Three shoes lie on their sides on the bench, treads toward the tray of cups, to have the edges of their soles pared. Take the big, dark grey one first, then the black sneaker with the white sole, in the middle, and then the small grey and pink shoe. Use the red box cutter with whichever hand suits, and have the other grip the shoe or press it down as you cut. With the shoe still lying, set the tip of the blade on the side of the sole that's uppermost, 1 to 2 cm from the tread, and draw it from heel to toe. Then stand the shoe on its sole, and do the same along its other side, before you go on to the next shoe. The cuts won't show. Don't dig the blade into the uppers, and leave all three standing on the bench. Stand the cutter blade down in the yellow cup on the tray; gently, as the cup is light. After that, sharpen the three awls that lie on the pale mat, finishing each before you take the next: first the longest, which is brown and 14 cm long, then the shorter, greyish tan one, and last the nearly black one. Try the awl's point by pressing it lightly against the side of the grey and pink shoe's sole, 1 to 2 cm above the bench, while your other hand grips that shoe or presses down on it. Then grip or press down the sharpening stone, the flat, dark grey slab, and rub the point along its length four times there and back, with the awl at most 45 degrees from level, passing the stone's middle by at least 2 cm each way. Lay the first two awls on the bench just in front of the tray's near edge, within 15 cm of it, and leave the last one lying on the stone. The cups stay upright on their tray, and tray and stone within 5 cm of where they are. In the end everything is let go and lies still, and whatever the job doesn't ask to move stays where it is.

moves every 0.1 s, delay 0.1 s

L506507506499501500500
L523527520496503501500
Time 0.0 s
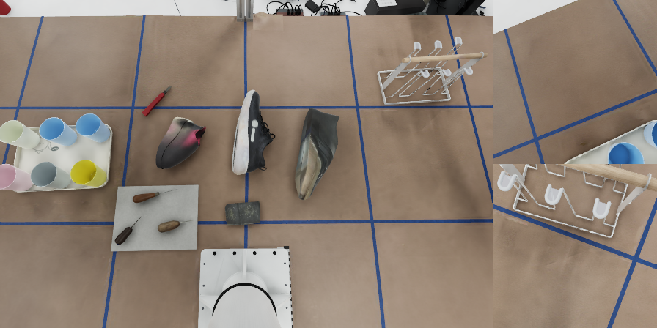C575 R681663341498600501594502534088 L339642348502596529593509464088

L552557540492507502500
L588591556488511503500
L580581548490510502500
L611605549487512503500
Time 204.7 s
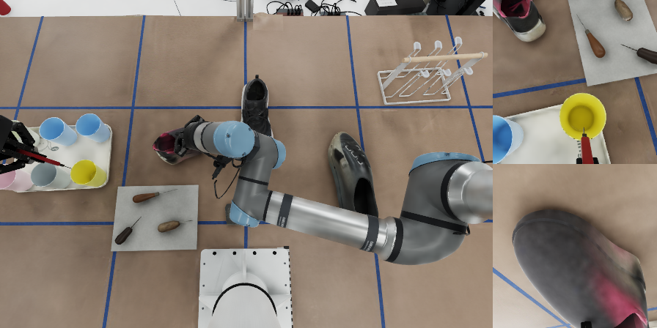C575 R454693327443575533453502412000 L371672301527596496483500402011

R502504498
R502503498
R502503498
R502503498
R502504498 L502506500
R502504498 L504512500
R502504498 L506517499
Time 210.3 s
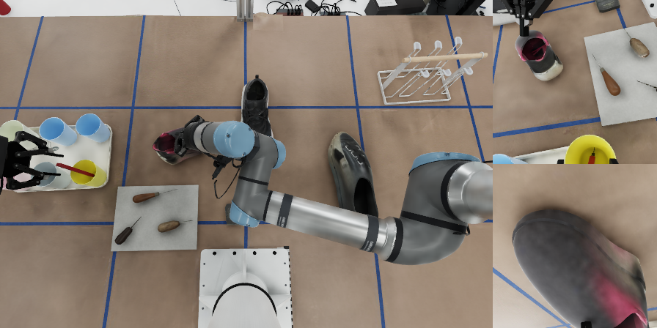C575 R454693327443575533453502412000 L382673297549586511490518402046

R502504498 L531532498497492499500
R502504498 L550548494495487498500
R502503498 L569562486493482496500
R502503498 L583570476491479494500
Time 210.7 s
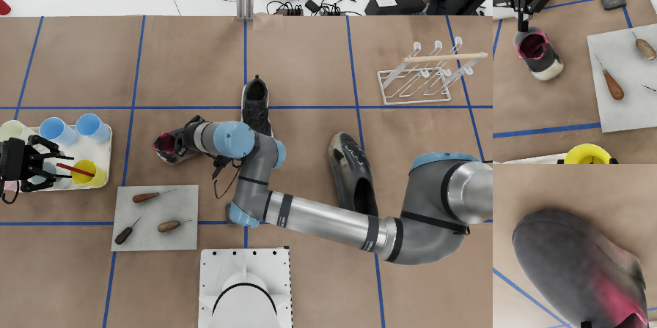C575 R454693327443575533453502412000 L388680297549587512496516401046

R502503498 L590571465490477491500
R502504498 L590566457490477490500
R502504498 L581555455490479489500
R502504498 L564540461492483491500
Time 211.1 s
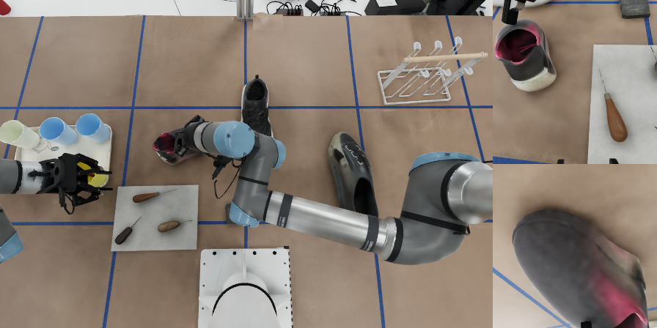C575 R454693327443575533453502412000 L408697290551585514514508401046

R502504498 L543525472494488493500
R502504498 L526514482496493496500
R502503498 L515507491498496498500
R502503498 L508503496
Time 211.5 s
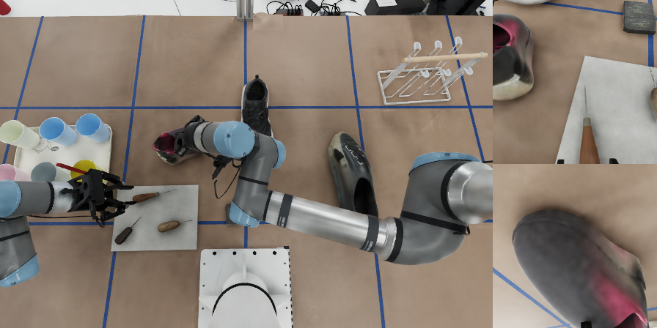C575 R454693327443575533453502412000 L420705282554583515526501403046

R502503498 L505501498
R502504498 L503500499
R502504498 L502499500
R502504498
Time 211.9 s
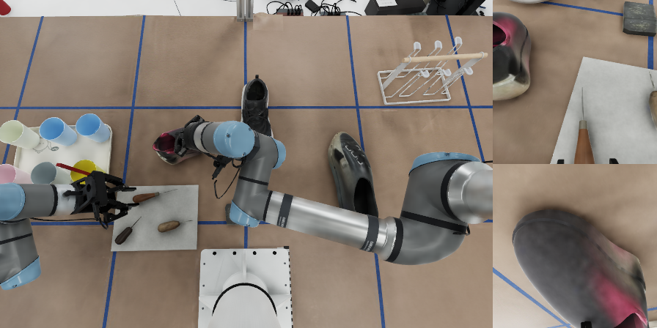C575 R454693327443575533453502412000 L421706282554583516527500404046

R502503498
R502504498
R502503498
R502504498
R502503498
R502504498 L500504500
R502504498 L500507500
R502504498 L500510500
R502504498 L500511500
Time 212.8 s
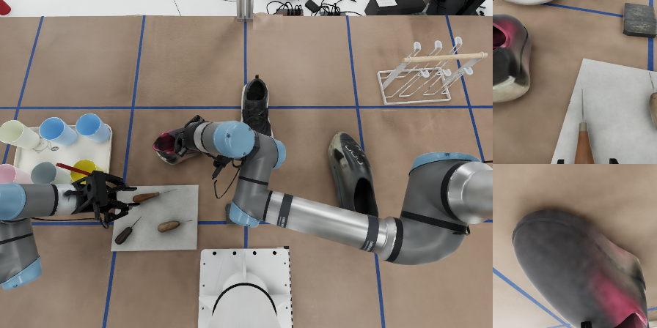C575 R454693327443575533453502412000 L422706282555582516527500404046

R502503498 L500512499
R502503498 L500511499
R502503498 L500510499
R502504498 L500509499
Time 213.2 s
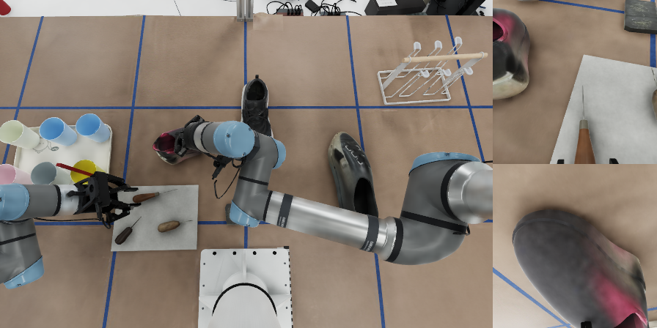C575 R454693327443575533453502412000 L422708282555582516527500404046

R502504498 L500508499
R502504498 L500508500
R502503498 L500507500
R502503498 L500507500
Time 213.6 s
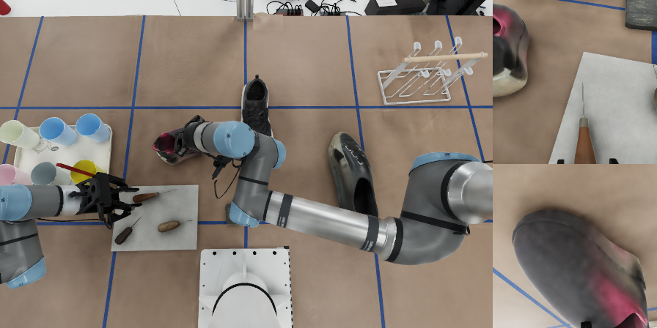C575 R454693327443575533453502412000 L422710282555582516527500404046

R502503498 L500506499
R502504498 L500506499
R502504498 L500506499
R502504498 L500506499
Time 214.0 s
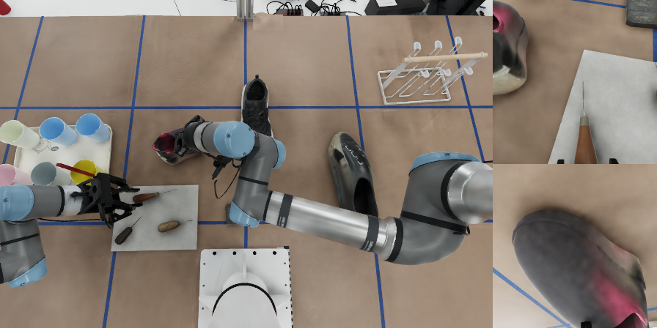C575 R454693327443575533453502412000 L422711282555582516527500404046

R502504498 L500506499
R502503498 L500505499
R502503498 L499505499
R502503498 L499505499
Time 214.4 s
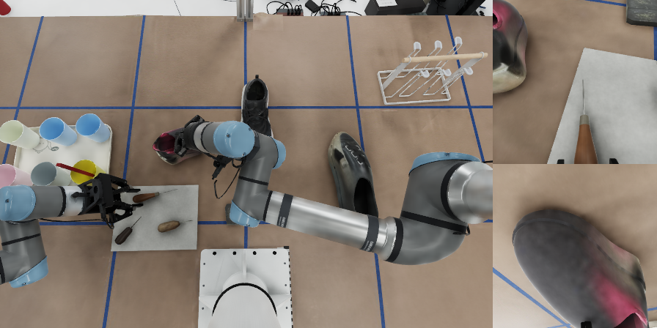C575 R454693327443575533453502412000 L422712282555582516527500404046

R502504498 L499505499
R502504498 L500505499
R502504498 L500505500
R502503498 L500504500
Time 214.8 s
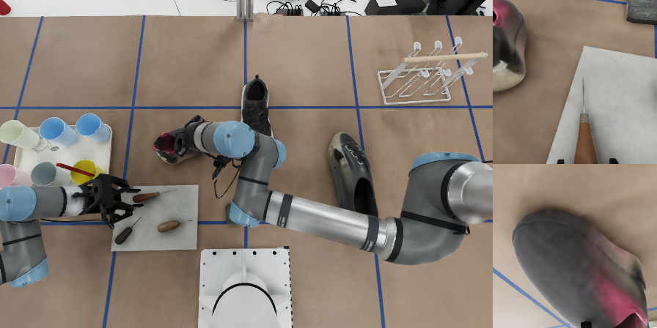C575 R454693327443575533453502412000 L422713282555582516527500404046

R502503498 L500503500
R502503498 L500502499
R502504498
R502504498
R502503498
R502504498
R502504498
R502504498
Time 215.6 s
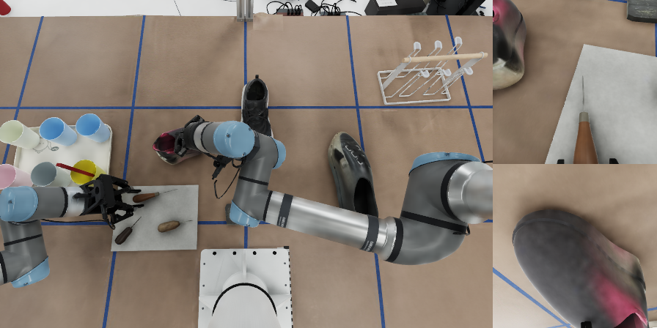C575 R454693327443575533453502412000 L422714282555582516527500404046

R502503498 L500500500500500500460
R502503498 L500500500500500500460
R502503498 L500500500500500500460
R502503498 L500500501
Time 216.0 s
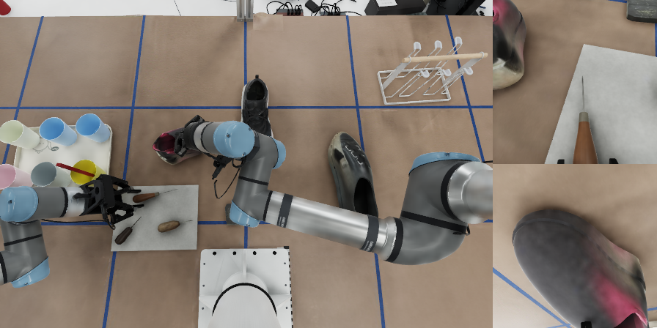C575 R454693327443575533453502412000 L422714282555582516527500404037

R502504498 L500500501500500500471
R502504498 L500500500500500500476
R502504498 L500500500500500500476
R502503498 L500500500500500500476
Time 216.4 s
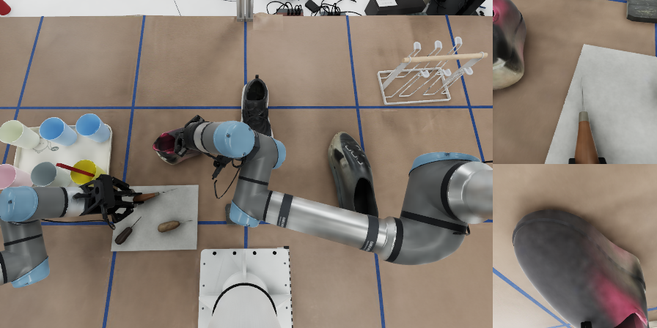C575 R454693327443575533453502412000 L422714282555582516527500404025

R502503498
R502503498
R502503498
R502504498
R502504498 L500496500
R502503498 L500493500
R502503498 L500485500
R502503498 L499479500
R502504498 L509474500498493501490
R502504498 L519471501497486502490
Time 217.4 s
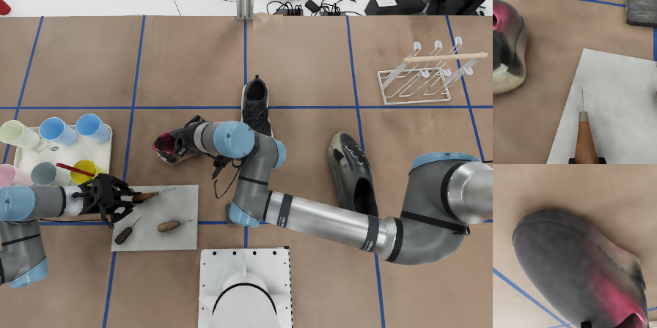C575 R454693327443575533453502412000 L422710282555582516527500404025

R502504498 L528470501495479503490
R502503498 L534469500495474504490
R502503498 L537469500494472505490
R502503498 L538468500494471505490
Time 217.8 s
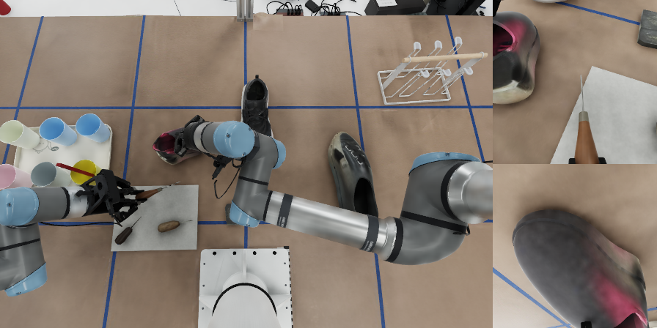C575 R454693327443575533453502412000 L429703282549584522544497410025

R502503498 L539468500493471505490
R502504498 L541467500493471505490
R502503498 L541467500493470505490
R502504498 L541467500494470505490
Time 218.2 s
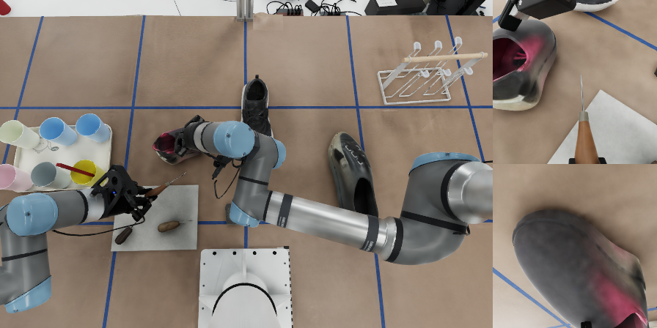C575 R454693327443575533453502412000 L439696282539588527565495424025

R502503498 L541468500494470505490
R502503498 L541468499494470505490
R502503498 L540468499494471505490
R502504498 L540467499494471505490
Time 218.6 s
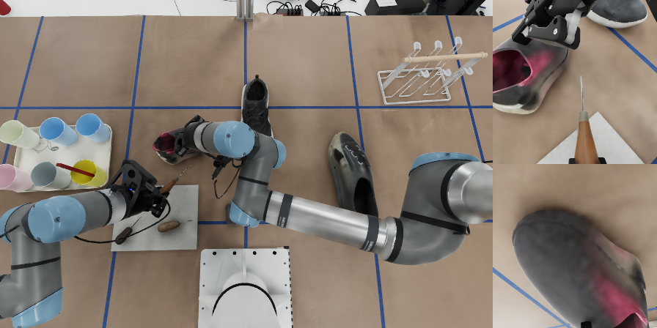C575 R454693327443575533453502412000 L448689283529591531580495440025

R502504498 L540467499493471505490
R502504498 L540467499493470505490
R502504498 L530474499495477504490
R502503498 L520482499497484503490
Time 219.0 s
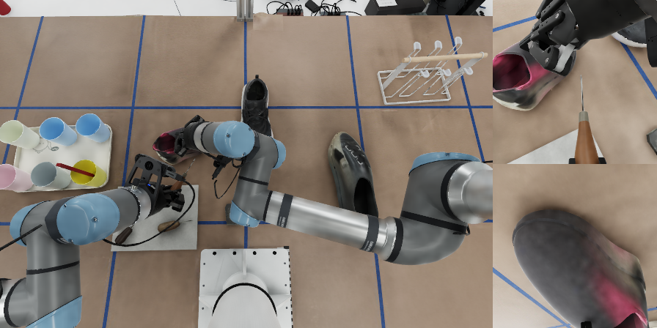C575 R454693327443575533453502412000 L458681283516594531593496465025

R502503498 L511489499498491502490
R502503498 L506494499499496501490
R502503498 L503497500
R502503498 L502498500
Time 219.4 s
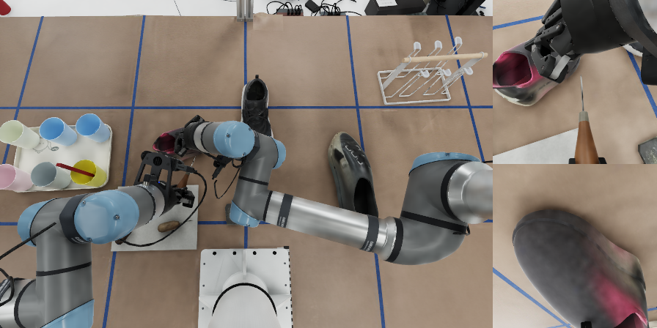C575 R454693327443575533453502412000 L461679283512594531596497472025

R502504498
R502504498
R502504498
R502504498
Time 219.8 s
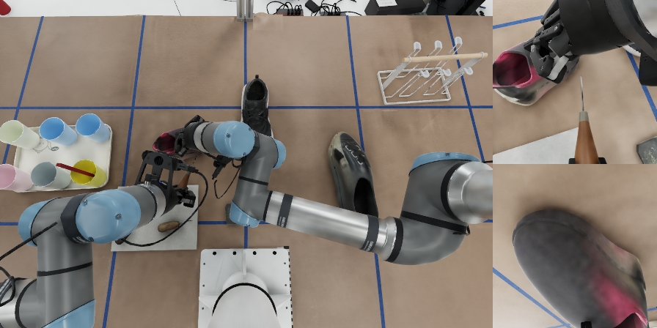C575 R454693327443575533453502412000 L462678283512595530596497472025

R502503498
R502503498 L499503500500499500490
R502503498 L499510501501495501490
R502503498 L500520502501488502490
R502504498 L500532503502481503490
R502504498 L502541502504475504490
R502504498 L503549502506470504490
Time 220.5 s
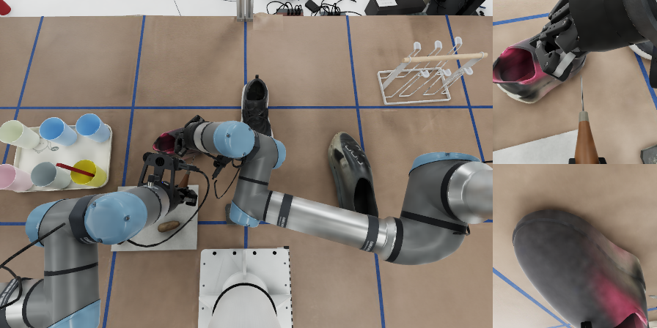C575 R454693327443575533453502412000 L461682283508594532598498480025

R502503498 L503553501508467504490
R502503498 L504553500510465504490
R502503498 L505551499511466503490
R502503498 L506547498512468502490
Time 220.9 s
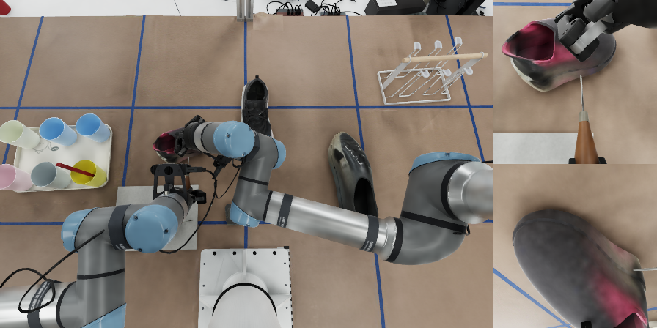C575 R454693327443575533453502412000 L462694284496592538600502506025

R502504498 L507541497512472501490
R502504498 L506533497511477501490
R502504498 L505524497509483500490
R502504498 L504516497506489500490
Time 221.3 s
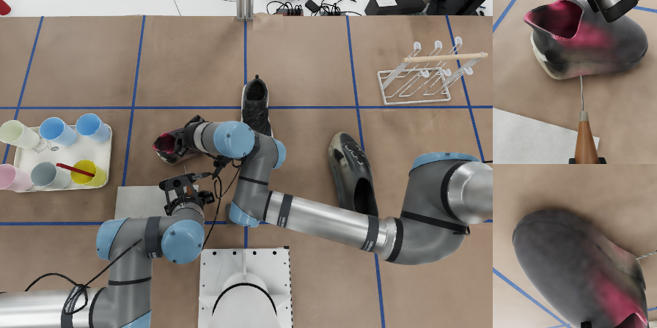C575 R454693327443575533453502412000 L463704283485588544595501531025

R502503498 L502509498503494500490
R502503498 L501505498502497500490
R502503498 L501503499
R502504498 L501502499
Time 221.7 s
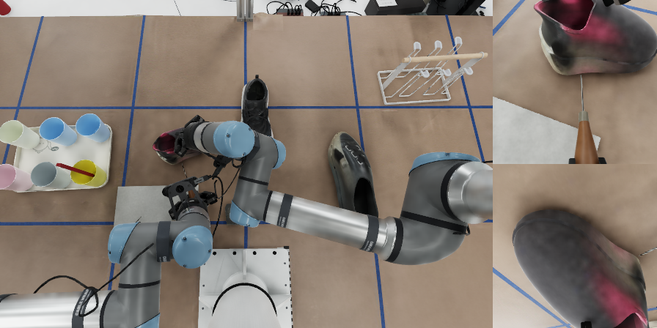C575 R454693327443575533453502412000 L464707283482587546593500537025

R502504498
R502504498
R502504498
R502503498
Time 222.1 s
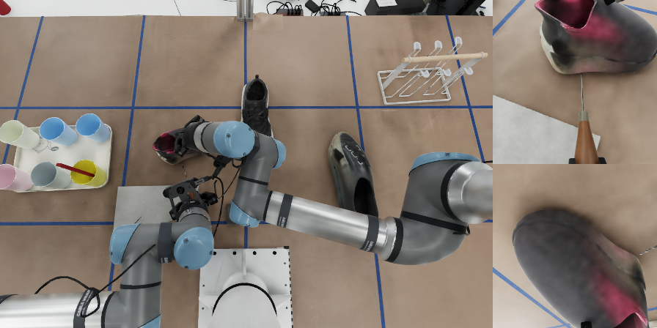C575 R454693327443575533453502412000 L464707283481586547593500538025

R502503498
R502503498 L499500501
R502504498 L499500502
R502504498 L498500503
R502504498 L498500504
R502504498 L498500504
R502504498 L498501504
R502503498 L498501504
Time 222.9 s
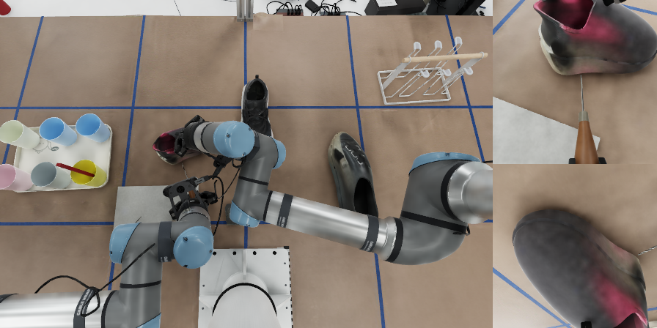C575 R454693327443575533453502412000 L464707283482586547593500537025

R502503498 L497501504
R502503498 L497501504
R502504498 L497501504
R502504498 L497501504
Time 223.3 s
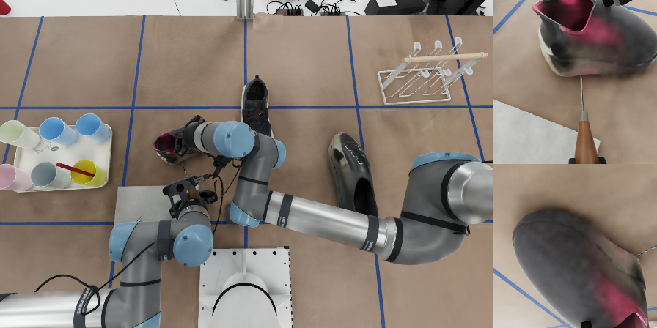C575 R454693327443575533453502412000 L464707284482586547593500537025

R502504498 L498501503
R502504498 L498501503
R502504498 L498501503
R502503498 L498501503
